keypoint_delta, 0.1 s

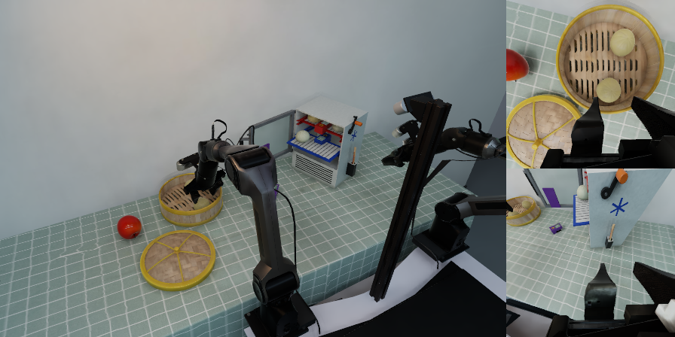R 446 639 969, -50 66 56, 74 0 67, 52. L -165 744 906, -21 94 26, 77 0 64, 62. Camera 841, 0 58 82, 100 0 0

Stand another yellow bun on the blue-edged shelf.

R500500500497500497504500503 L497518503499499501499499501
